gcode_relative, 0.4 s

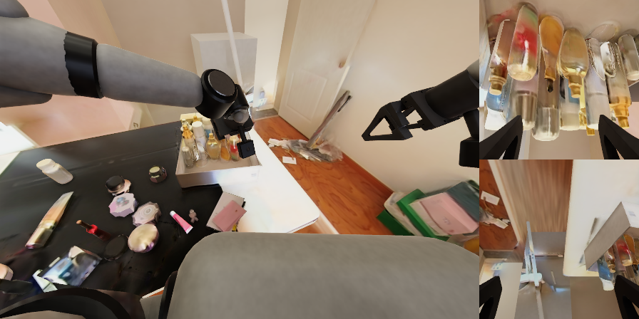R 350 -250 313, 42 19 -89, -41 91 0, 89. L 481 106 209, 51 28 -82, -49 87 -1, 60. Base. Camera 62 60 508, 70 1 -71, 2 -100 1

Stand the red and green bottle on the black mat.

T2 G91 G1 X21.9 Y-21.6 Z-20.8 A2.4 B-4.6 C0.2 S51.5
